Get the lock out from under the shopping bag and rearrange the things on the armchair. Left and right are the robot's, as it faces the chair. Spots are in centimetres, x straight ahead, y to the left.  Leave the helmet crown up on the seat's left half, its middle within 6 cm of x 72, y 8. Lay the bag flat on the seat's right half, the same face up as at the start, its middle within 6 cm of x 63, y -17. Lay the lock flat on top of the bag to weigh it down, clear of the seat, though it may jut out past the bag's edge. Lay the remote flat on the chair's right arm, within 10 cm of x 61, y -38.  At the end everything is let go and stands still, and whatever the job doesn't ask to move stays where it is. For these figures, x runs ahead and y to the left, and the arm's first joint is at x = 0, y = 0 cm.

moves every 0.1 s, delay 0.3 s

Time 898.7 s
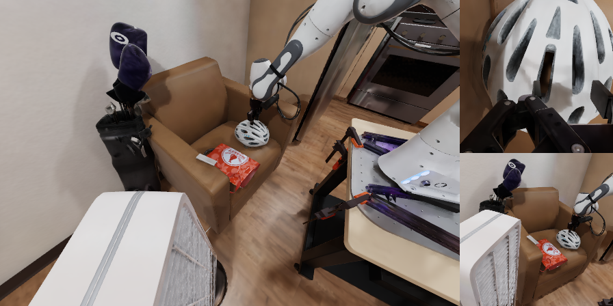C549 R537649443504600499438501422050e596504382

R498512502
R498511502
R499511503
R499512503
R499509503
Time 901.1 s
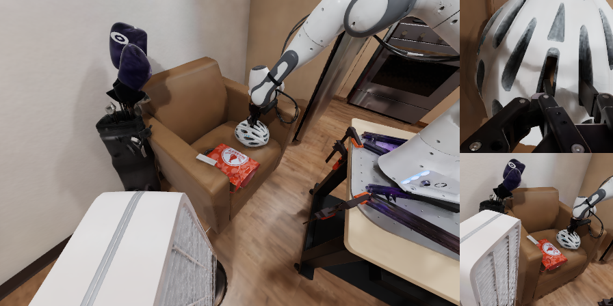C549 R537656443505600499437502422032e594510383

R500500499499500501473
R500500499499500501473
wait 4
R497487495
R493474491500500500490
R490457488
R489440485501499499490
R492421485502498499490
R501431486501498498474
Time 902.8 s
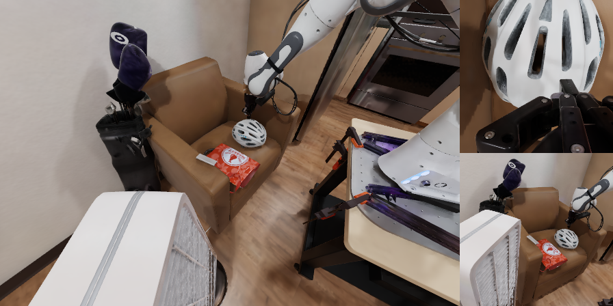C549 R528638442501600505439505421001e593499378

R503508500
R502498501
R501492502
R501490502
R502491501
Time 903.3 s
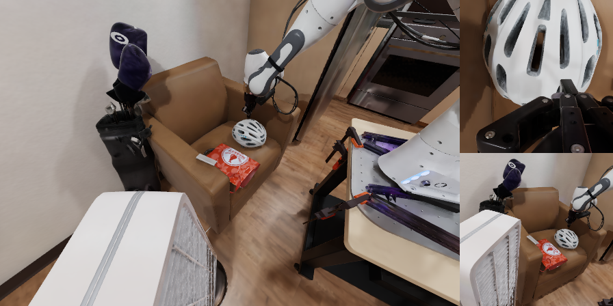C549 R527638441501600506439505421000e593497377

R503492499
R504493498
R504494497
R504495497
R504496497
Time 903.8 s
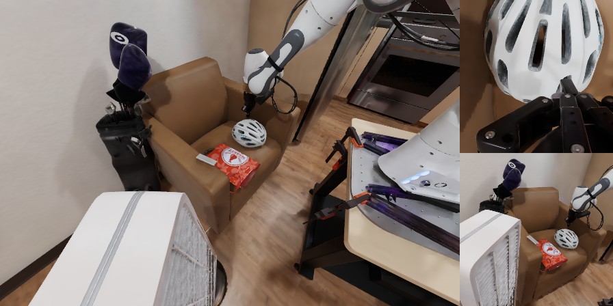C549 R527637443500600507439506421000e593497377

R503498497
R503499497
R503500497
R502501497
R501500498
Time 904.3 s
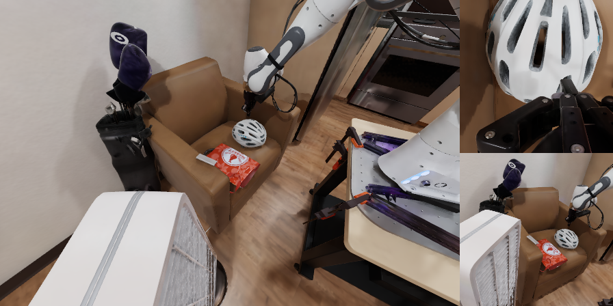C549 R527636442501600506439506421000e593496377

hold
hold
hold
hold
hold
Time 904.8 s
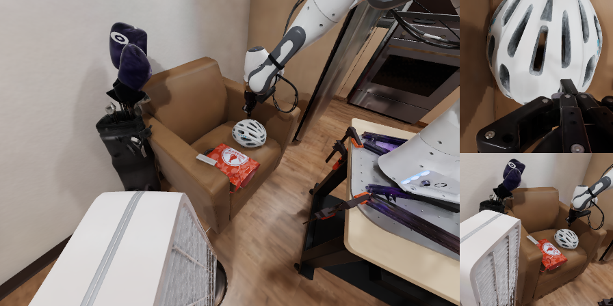C549 R528636442502600505439506421000e594496377

hold
R502511500499500500534
R505518500498501499534
R507524500498501499531
R505522501498501499521
R503522502499501499512
R500520503
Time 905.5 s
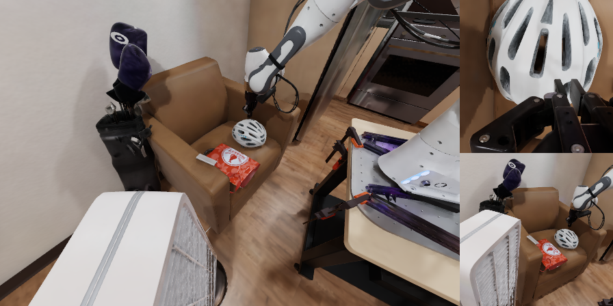C549 R529637441502600505439505421017e594496377

R498519504499501500500
R497519505
R496519506
R496519506
R495518506500501500500
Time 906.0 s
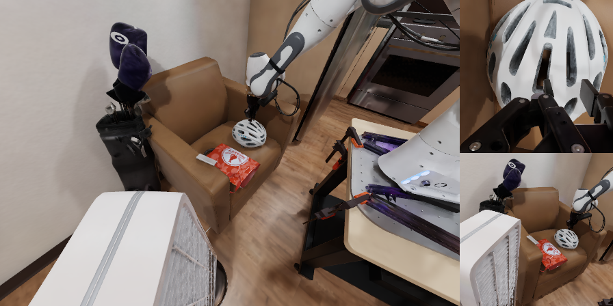C549 R533642440505600502438505422034e594498378

R494517507
R493514507
R492512507
R492510507
R492509507
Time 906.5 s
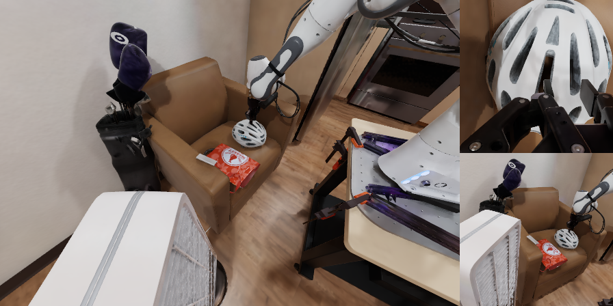C549 R534645440505600501437504422034e593500379

R493509507
R493509506
R494508505
R496506504
R497503503
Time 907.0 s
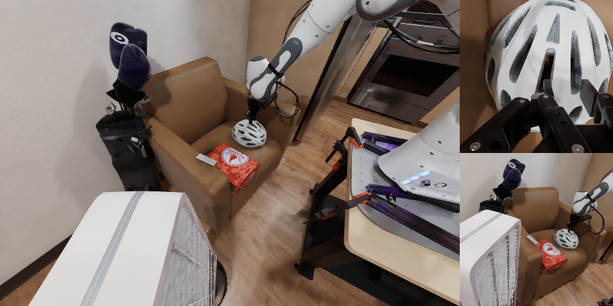C549 R534646441505600502437504422034e593502379

R498500501
hold
R501497499
R502498498
R502498498
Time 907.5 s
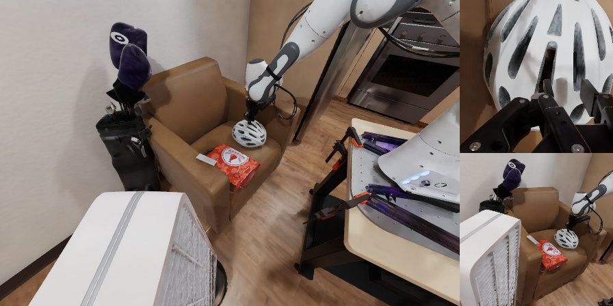C549 R532648442504600502437504422034e592505380

R502498498
R502498498
R501498498
R501498499
R501498499
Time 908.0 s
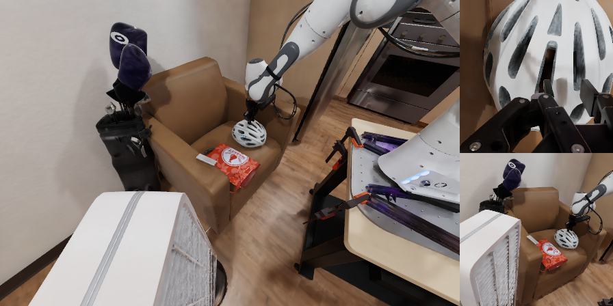C549 R532648442505600502437504422034e592505380

R501505499
R502511498
R502516498
R501515499
R500516500
R498516502
R497516504
R496517505
R496517505
R495518506502500503500
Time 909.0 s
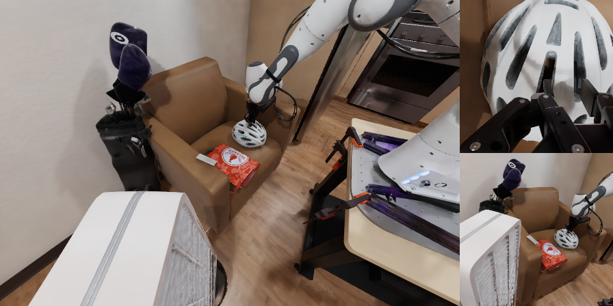C549 R534651440506600501437504423034e592507380

R495515506502500503500
R495512506502500503500
R494509506502500503500
R494508506502499502500
R494507506502499502500
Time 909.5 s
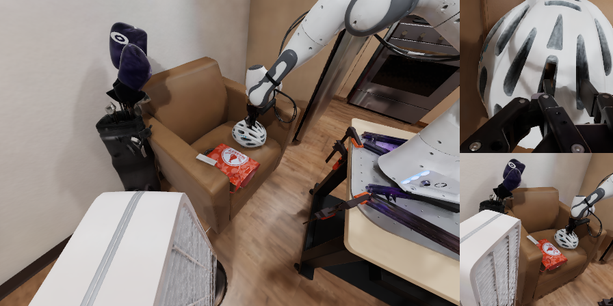C549 R534655440506600500437504423034e592509380

R494507505
R495507505
R497506503
R498503502
hold
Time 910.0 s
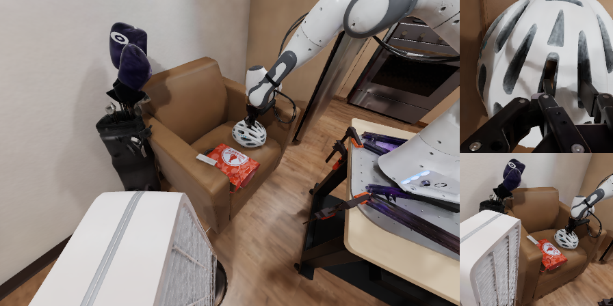C549 R533655441505600501437504423034e592510381

hold
hold
hold
R500500500500500500466
R500500500500500500466
R501500500500500500469
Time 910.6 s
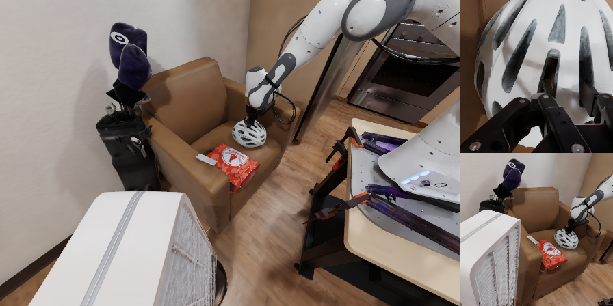C549 R533657442504600502437504423034e592511381

R501500500500500500473
R501500500500500500473
R501500500500500500473
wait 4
R499487497
R497473495
R495455492
R494439490500499499490
R496422488501498498490
R501411485501498497490
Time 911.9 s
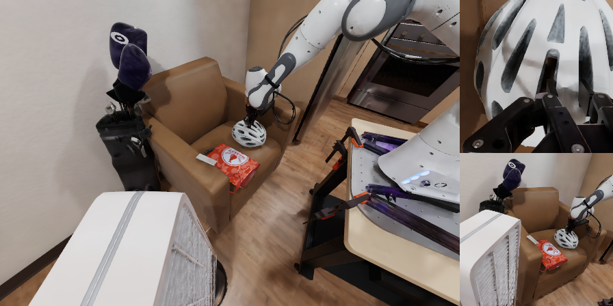C549 R532656442504600502437504423027e592510380

R507429485500498496490
R511427484501498496490
R513426485501498495490
R513420485502497495490
R512412486503497495490
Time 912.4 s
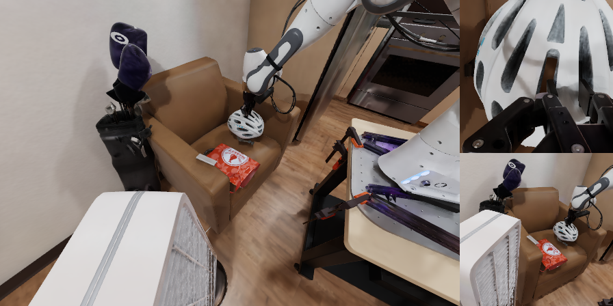C549 R526635442501600505438504421027e593497377

R514430487502498495490
R515430487503498495490
R515429487503498495490
R520429501503498496490
R525428514503498496490
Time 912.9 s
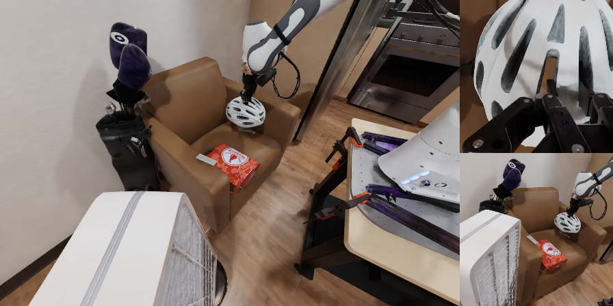C549 R524612441501600507441507419027e598482371

R531445527502499496490
R535464535501499496490
R534480540500500497490
R531489542
R527491543
